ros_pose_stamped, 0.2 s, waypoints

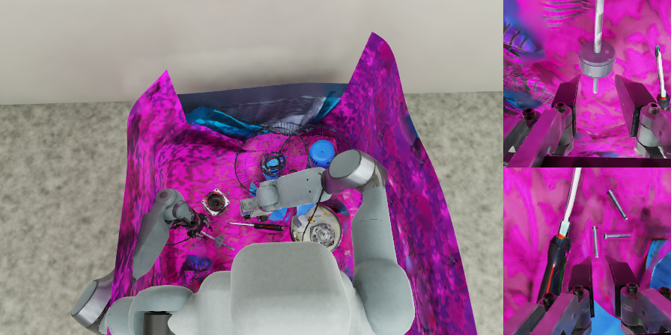R 346 15 45, 0 13 -99, 98 18 3, 13. L 266 196 96, -19 -32 -93, 87 -50 0, 29. Camera 36 47 1583, 31 -1 -95, -3 -100 0
right_pose: {position: {x: 0.3462, y: 0.0146, z: 0.0448}, orientation: {x: -0.638, y: -0.767, z: -0.051, w: 0.042}}
right_gripper: {position: 0.0125}
left_pose: {position: {x: 0.2664, y: 0.1961, z: 0.0964}, orientation: {x: 0.850, y: 0.490, z: -0.167, w: 0.094}}
left_gripper: {position: 0.0294}

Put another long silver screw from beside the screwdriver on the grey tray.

right_pose: {position: {x: 0.3471, y: 0.0171, z: 0.0405}, orientation: {x: -0.639, y: -0.766, z: -0.054, w: 0.041}}
right_gripper: {position: 0.0131}
left_pose: {position: {x: 0.2666, y: 0.1961, z: 0.0965}, orientation: {x: 0.850, y: 0.491, z: -0.167, w: 0.094}}
left_gripper: {position: 0.0299}
